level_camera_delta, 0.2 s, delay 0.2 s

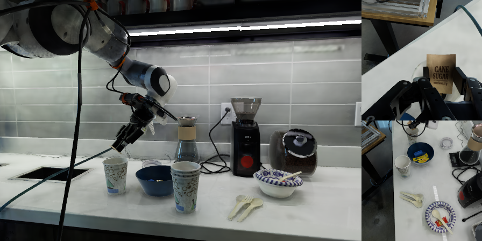R -226 162 728, -54 71 -46, -65 0 76, 38. Camera 325, 0 9 100, 100 1 0

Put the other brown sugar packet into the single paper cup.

R493518495499499501462
